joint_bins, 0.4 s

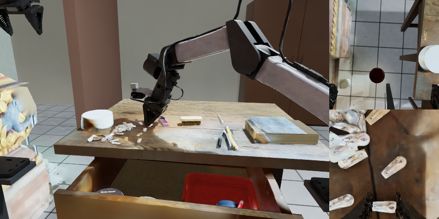R joints 51 154 139 -54 -12 -28, 346 86 14, 6 40 -91, 99 -16 0, 25. L joints 13 78 99 -83 6 10, 282 452 313, 47 2 -88, 2 -100 -1, 94. Camera -409 -67 287, 95 12 -29, 13 -99 0

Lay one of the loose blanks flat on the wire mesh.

120 84 86 122 128 125 42 128 128 128 128 128 128 255
